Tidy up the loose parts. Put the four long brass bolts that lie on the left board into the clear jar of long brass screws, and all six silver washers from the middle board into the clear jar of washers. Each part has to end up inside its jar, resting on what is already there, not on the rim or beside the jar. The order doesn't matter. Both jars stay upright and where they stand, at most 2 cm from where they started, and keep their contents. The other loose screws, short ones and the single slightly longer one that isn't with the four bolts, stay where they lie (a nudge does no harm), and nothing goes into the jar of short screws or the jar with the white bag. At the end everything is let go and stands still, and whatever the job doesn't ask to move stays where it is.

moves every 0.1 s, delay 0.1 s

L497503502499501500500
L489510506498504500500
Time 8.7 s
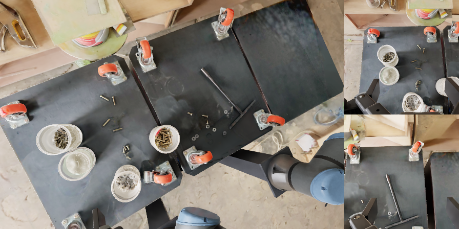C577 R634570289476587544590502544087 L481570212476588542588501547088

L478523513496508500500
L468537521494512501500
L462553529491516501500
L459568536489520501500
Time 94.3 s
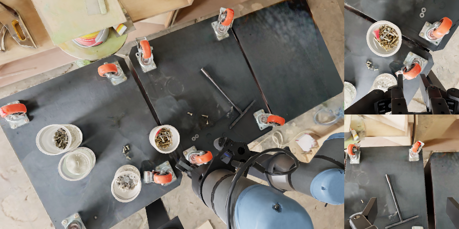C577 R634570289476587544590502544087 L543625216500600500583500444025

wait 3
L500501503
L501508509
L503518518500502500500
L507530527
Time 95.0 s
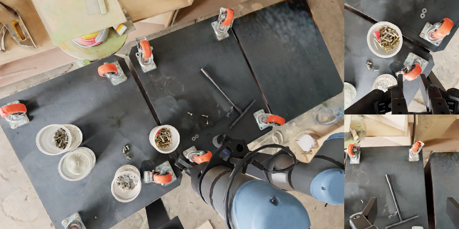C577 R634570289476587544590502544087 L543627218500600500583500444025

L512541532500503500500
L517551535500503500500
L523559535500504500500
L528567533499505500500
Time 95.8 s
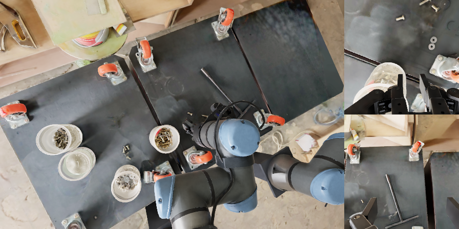C577 R634570289476587544590502544087 L559668240500600500577500437025

L539572496499504500500
L535565490499504500500
L530556487499504500500
L525546486
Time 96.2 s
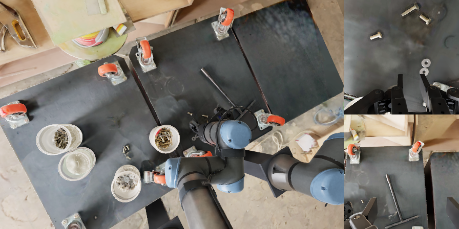C577 R634570289476587544590502544087 L572693239500600500574500433025

L519535487
L512522491500501500500
L505510495
L501502498
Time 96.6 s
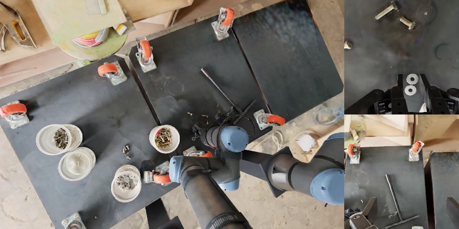C577 R634570289476587544590502544087 L578704236500600500573500431025

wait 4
L501502499
L501505500
L501506500
L500505500
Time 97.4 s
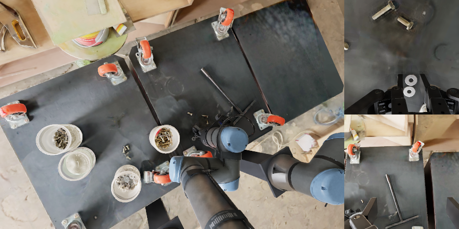C577 R634570289476587544590502544087 L579705236500600500572500431025

L500503501
L500503501
L500502501
hold
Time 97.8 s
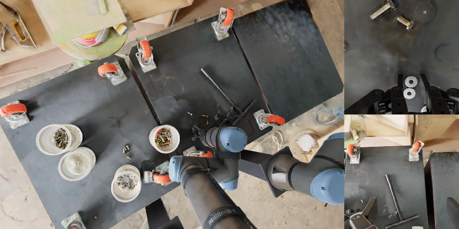C577 R634570289476587544590502544087 L579706235500600500572500431025

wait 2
L500501500500500500490
L500501500500500500490
L500500500500500500491
hold
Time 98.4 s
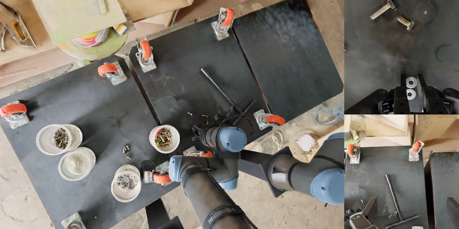C577 R634570289476587544590502544087 L579707236500600500572500431017

L500490500500500500483
L500480500500500500483
L495461498500500500483
L490450494
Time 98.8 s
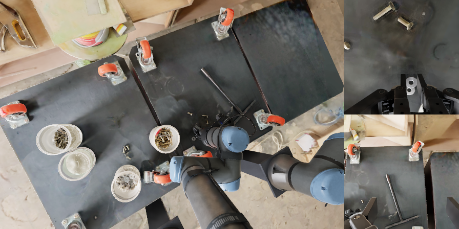C577 R634570289476587544590502544087 L578702236500600500572500431017

L479442488500495500490
L472443484501490500490
L462448480501486500490
L458452478500486500490
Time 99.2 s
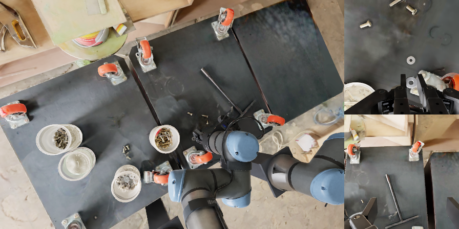C577 R634570289476587544590502544087 L571682231500600500577500437017

L454458475500486500490
L453460474500486500490
L451463473500486500490
L451462473500486500490
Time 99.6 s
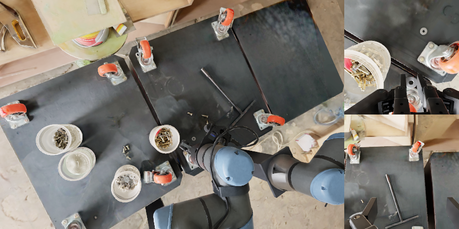C577 R634570289476587544590502544087 L556669224500600500586500450017

L469477483500491500490
L487490492500496500490
hold
hold
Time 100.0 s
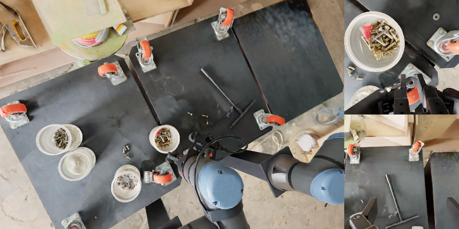C577 R634570289476587544590502544087 L544659217500600500592500461017

L496500499
L484501497500499500490
L467503493500497500490
L452505487500495500490
L442506480500494500490
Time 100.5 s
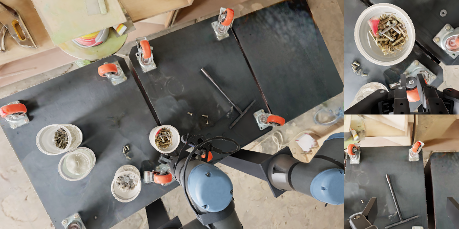C577 R634570289476587544590502544087 L537660216500600500593500463017

L438506473500494500490
L438507468500494500490
L443507464500494500490
L451507463500494500490
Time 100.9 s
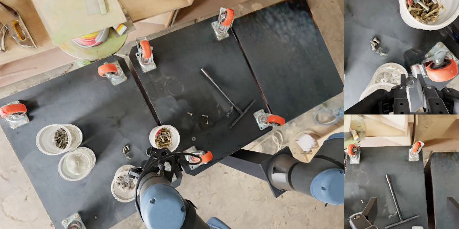C577 R634570289476587544590502544087 L514662206500600500595500470017

L460506466500495500490
L471506472500496500490
L483504482
L494502491
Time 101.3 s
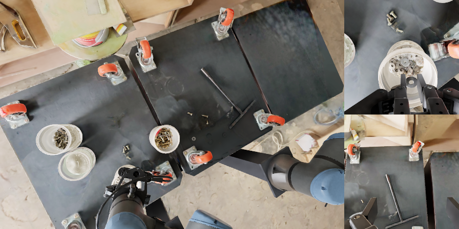C577 R634570289476587544590502544087 L500664194500600500597500476017

L499501498
hold
hold
hold
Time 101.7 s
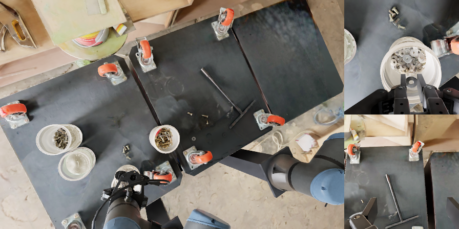C577 R634570289476587544590502544087 L499664193500600500597500476017

hold
L501506500
L500512500
L500517500
L500517500
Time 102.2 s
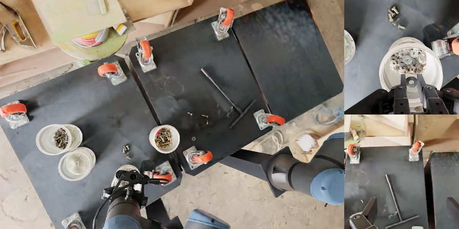C577 R634570289476587544590502544087 L499667193500600500597500476017

L501515499
L501515499
L500515500
L500517500
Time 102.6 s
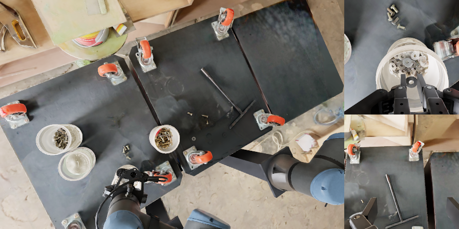C577 R634570289476587544590502544087 L500672193500600500597500476017

L500516500
L501515500
L500508500500499500514
L500503500
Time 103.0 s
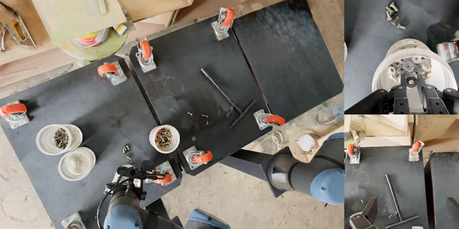C577 R634570289476587544590502544087 L500678193500600500597500476017

hold
L500500500500500500494
L500488500500500500488
L500477500500500500490
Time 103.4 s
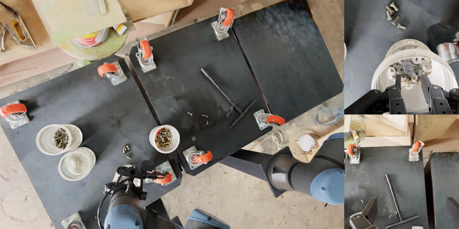C577 R634570289476587544590502544087 L500678193500600500597500477025

L502457502500500500506
L504447503500500500506
L516441510500500501505
L527445515
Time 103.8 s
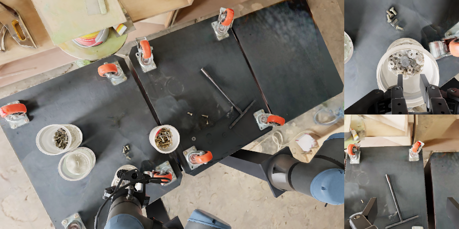C577 R634570289476587544590502544087 L501663194501600500597499477025

L540453521
L544458523
L548463525
L548462525
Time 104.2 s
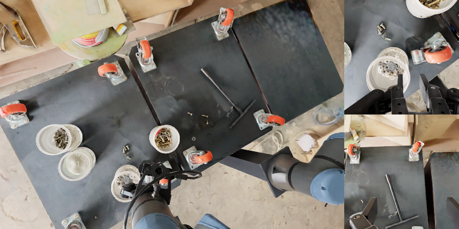C577 R634570289476587544590502544087 L515646201500600499597500477025

L530476516
L513489507
hold
hold
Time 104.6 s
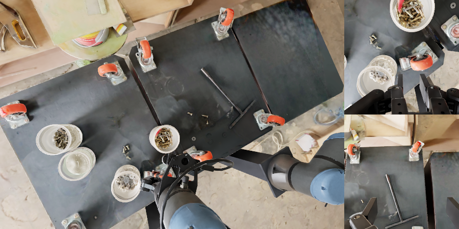C577 R634570289476587544590502544087 L525639206500600500597500477025

hold
L502503504
L509511516
L522524530
L539538542500501499500
L555549545
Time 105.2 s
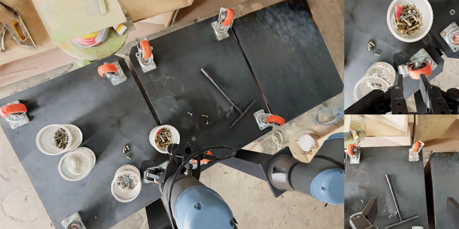C577 R634570289476587544590502544087 L530644213500600500597500477025

L568557541
L575560530
L574557518
L563547507
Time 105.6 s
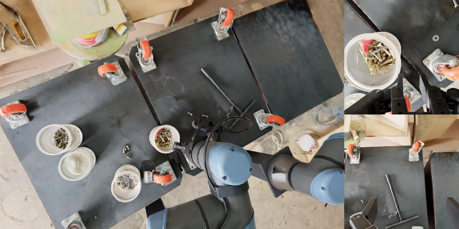C577 R634570289476587544590502544087 L550661227500600500597500476025

L542531501
L519514499
L504504500
hold
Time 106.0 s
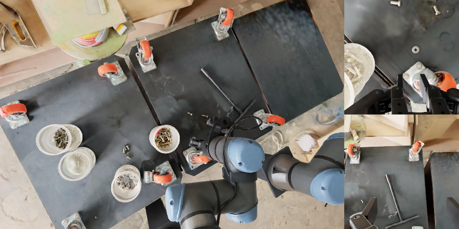C577 R634570289476587544590502544087 L568674229500600500597500476025

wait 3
L502506502
L505523507
L510545511
L513562511
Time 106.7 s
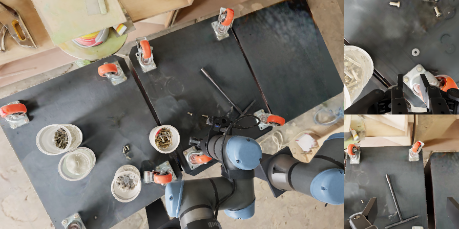C577 R634570289476587544590502544087 L569679230500600500597500476025

L515568507
L513561501
L510543498
L505519499
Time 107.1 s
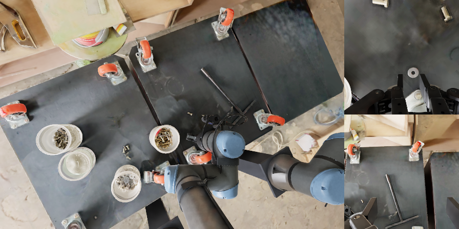C577 R634570289476587544590502544087 L573702232500600500597500476025

L502505500
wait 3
L500502501
L500504501
L500505500
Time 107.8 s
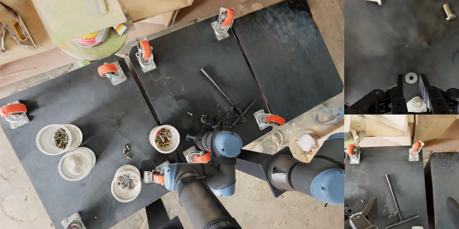C577 R634570289476587544590502544087 L574705232500600500597500476025

L500504500
L500503500
L500503500
L500502500
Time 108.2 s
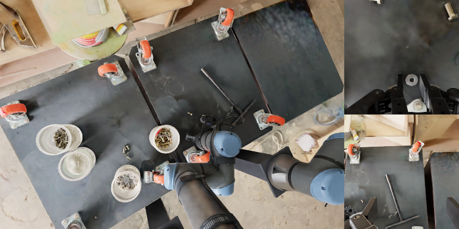C577 R634570289476587544590502544087 L574706232500600500597500476025

hold
hold
hold
L500501500500500500490
L500501500500500500490
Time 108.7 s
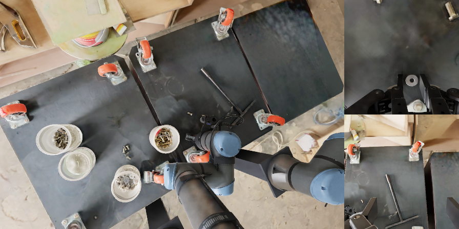C577 R634570289476587544590502544087 L574707232500600500597500476025

L500500500500500500491
L501499500
L501489500500500500483
L501480500500500500483
